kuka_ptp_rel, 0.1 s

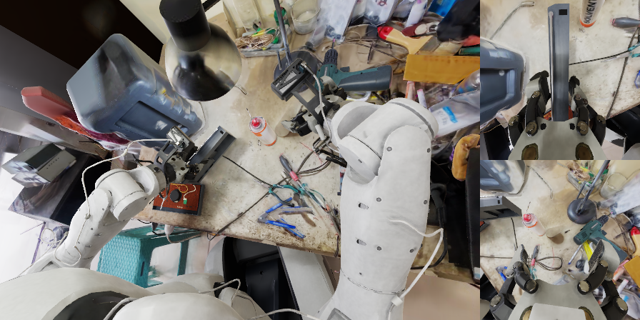R joints -106 -63 136 -114 -33 -45 64, 351 -450 224, 74 30 -60, 38 -93 1, 120. L joints 51 -83 -25 -98 71 5 -68, 369 -117 147, 41 -43 -80, -86 -47 -19, 36. Camera 92 -425 723, 34 29 -90, -26 -89 -38

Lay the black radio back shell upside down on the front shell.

L: PTP_REL {A1 0.74, A2 3.24, A3 1.99, A4 -3.24, A5 3.53, A6 0.36, A7 1.43}
L: GRIP(0.0)
